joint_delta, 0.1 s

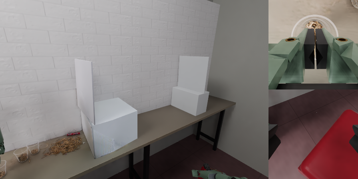R joints 109 -87 -68 -81 13 52 -9, 739 -423 -144, 75 0 -66, 2 -100 2, 75. L joints 38 51 -92 -73 -40 128 -44, 588 692 86, 1 1 -100, 61 -79 -1, 2. Torso joints 450. Base. Camera 89 2 609, 96 1 -29, 1 -100 0

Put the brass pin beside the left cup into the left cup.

L526510496500507475501498 B500500500
